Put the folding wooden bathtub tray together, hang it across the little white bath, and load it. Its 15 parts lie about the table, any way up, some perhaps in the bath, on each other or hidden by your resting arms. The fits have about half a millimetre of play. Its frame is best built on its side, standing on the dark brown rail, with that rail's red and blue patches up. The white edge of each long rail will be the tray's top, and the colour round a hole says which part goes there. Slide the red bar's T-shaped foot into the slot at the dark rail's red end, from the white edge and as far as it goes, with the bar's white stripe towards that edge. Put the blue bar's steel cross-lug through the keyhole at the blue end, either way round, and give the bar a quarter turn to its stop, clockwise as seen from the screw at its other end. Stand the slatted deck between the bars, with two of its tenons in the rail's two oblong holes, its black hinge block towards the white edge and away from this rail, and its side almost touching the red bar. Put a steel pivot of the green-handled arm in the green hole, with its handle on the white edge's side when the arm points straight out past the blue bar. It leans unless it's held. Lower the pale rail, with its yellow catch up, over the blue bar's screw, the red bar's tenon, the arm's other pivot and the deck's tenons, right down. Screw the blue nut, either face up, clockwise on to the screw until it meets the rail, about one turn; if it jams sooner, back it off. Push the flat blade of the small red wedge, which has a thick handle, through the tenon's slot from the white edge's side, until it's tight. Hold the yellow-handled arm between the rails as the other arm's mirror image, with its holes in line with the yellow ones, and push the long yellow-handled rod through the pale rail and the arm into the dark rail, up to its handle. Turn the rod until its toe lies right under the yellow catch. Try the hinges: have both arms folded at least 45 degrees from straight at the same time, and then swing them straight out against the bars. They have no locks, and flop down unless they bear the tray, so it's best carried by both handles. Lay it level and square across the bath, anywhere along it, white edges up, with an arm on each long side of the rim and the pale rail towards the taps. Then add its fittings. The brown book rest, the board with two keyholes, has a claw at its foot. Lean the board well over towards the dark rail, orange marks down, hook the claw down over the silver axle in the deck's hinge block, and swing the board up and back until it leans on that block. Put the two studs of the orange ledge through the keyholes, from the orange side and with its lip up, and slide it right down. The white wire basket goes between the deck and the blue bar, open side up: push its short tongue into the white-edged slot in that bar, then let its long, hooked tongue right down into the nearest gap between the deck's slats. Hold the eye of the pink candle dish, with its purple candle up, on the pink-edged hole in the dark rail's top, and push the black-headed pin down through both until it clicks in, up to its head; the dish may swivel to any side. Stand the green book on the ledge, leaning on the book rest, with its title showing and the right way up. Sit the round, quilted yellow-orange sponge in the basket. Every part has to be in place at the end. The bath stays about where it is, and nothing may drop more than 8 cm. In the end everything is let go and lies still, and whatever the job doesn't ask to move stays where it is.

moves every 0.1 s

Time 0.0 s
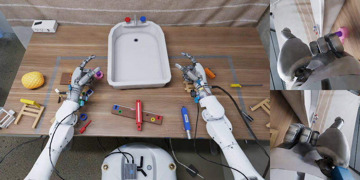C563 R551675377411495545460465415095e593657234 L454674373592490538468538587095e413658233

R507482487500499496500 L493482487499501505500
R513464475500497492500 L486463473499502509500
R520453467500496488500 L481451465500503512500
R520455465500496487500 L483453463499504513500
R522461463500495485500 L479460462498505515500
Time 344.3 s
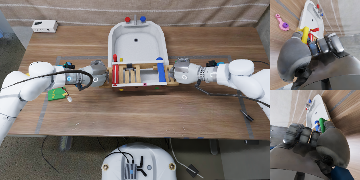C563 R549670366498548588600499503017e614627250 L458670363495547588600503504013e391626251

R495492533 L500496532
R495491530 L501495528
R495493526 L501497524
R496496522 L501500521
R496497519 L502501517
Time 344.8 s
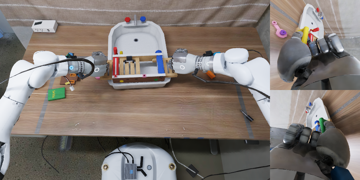C563 R549671379498548588600499503017e608626260 L457671376495547588600503504013e398626260

R496496514 L502500513
R497496512 L502499511
R497496510 L502500509
R497496509 L502500508
R497496509 L502500508
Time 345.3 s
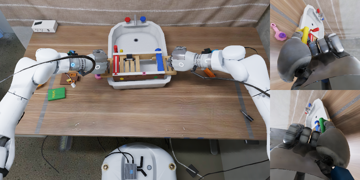C563 R549673383498548588600499503017e605626264 L457673380495547588600503504013e400625264

R497496509 L503500508
R497497509e498493507 L502500508
R497495507e500492505 L502499506
R498493504 L503497504
R498492503 L504496502
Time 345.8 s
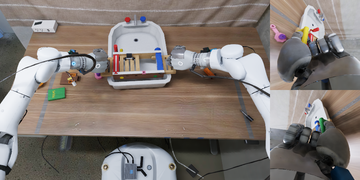C563 R548674385498548588600499503017e604624266 L457674382495547588600503504013e402625265

R498492503 L504496502
R498492502 L504496502
R498493502 L503496502
R498493502 L503496501
R498493502 L503496501
R498493502 L503496501
R498493502 L503496501
R498493502 L503496501
R498494501 L503497501
R498496501 L503497501
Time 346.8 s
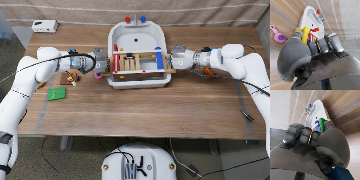C563 R549673386498547588600499503017e604624266 L457674382495547588600503504013e402625265

R498496501 L503498500
R498497500 L503499500
R498497500 L503499500
R498497500 L503499500
R498497500 L503499500
R498497500 L503499500
R499501500 L502504499
R500504500 L502507497501499500490
R500505499 L502509497
R499508498500499500490 L501509496
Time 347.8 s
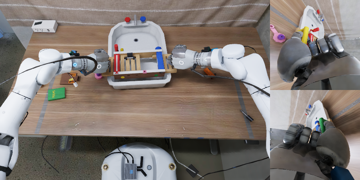C563 R549673386497547588600500503017e604624266 L458675382494546589600503505013e402626264

R499508499 L500508498
R499508499 L500507499
R498508498 L499508499
R498507498 L499506499
R498507498 L499505499
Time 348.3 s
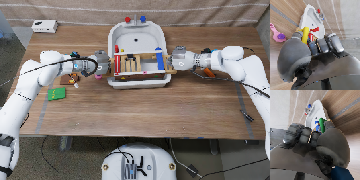C563 R549675386497546589600500504017e604625265 L458677382494546589600502505013e402627264

R498506498 L499503499
R498505498 L499503499
R498505498 L499503499
R498505498 L499503499
R498505498e502497500 L499503499
R498504498e502497500 L499502499
R499504498 L500502499
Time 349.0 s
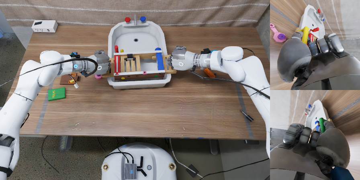C563 R549675386497545589600500504017e604624265 L458677382494546589600502505013e402627264

R499504498 L500502499
R499504497 L500502499
R499504497 L500502499
R499504497
R499504497
R499504497
R499504498
R499504498500500500523 L500502499499500500526
R499504498500500500523 L500501499499500500526
R499504498499500499516 L500501499500500500519
R504504500 L496501501
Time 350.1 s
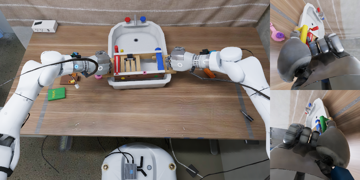C563 R548676385496546589600500505034e604625265 L459677381496546589600501504034e402627264

R504503501 L495501501
R505501502 L494501501
R505502502 L494502501
R505489498 L495492493
R505477494501501500500 L498481485
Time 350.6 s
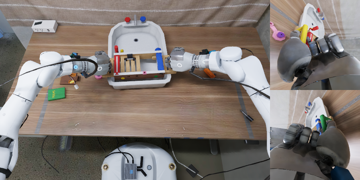C563 R547674384496547588600500505034e605624265 L459675380495546589600502505034e401627263

R507466494 L500474481
R507465494 L500474481
R509482497 L498485489
R508493502 L497495497
R507501503 L497501500
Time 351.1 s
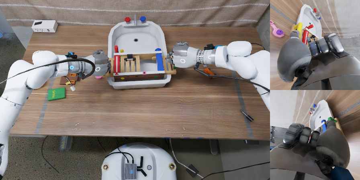C563 R547663381495545589600501505034e609621263 L459667374496545589600501504034e396626259

R507502502 L497502500
R507501502 L497501500
R507502502 L497501500
R507502503 L497501501
R507502503 L497501501
R507502503 L497501500
R507502503 L497501501
R507502503 L497501501
R505501502 L497501500
R503500501 L497501501
R503500500 L497501501
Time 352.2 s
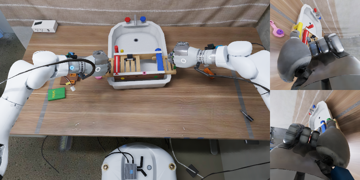C563 R548664382496545589600500504034e609621263 L459667374495546589600502504034e396626259

L497500501
L497500501
L497501500
L497501500
L497501501
L497500501
L497500501
L497501501
L497501501
L497500501
L497500501
L491498501496494497500
L484495501493488493500
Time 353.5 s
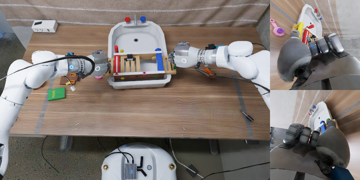C563 R549664382496545589600500504034e609621263 L458667373493549587600499509034e397626259

L480493503492484491500
L479495503492484491500
L480496502492485491505
L479497502491485491505
L480500502491485491505
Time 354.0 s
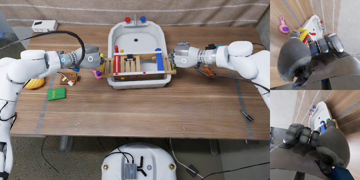C563 R549664382496545589600500504034e609621263 L450664375481564574592487536038e399629260

L480501502492485491500
L480504501492485491500
L480506501491484490500e501503499
L480508501491484490500e500501498
L477510501491485492500
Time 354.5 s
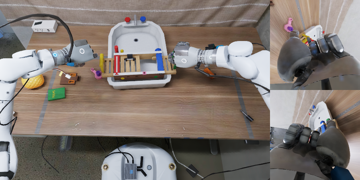C563 R549664382496545589600500504034e609621263 L442666376475578557577480561039e401632260

L480513500491485491506
L482513501491485491506
L481516500491485491505
L481517500491485490500
L481520500491485490500
